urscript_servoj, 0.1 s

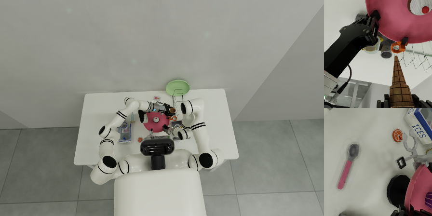R joints 105 92 -35 116 -6 -46 -110, 323 -59 115, 43 32 -84, 67 51 54, 6. L joints -61 -108 -80 -70 -75 68 35, 395 -115 260, 11 -75 -65, 98 20 -6, 42. Camera -187 -10 1438, 46 -3 -89, -9 -100 -1
servoj([1.8346, 1.6059, -0.6170, 2.0254, -0.1034, -0.8022, -1.9215]) # right
rq_move(232) # right
servoj([-1.0691, -1.8780, -1.3948, -1.2131, -1.3157, 1.1848, 0.6195]) # left
rq_move(97) # left

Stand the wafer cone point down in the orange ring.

rq_move(255) # right
servoj([-0.9685, -2.0381, -1.4466, -0.9471, -1.4446, 1.0025, 1.1518]) # left
rq_move(105) # left
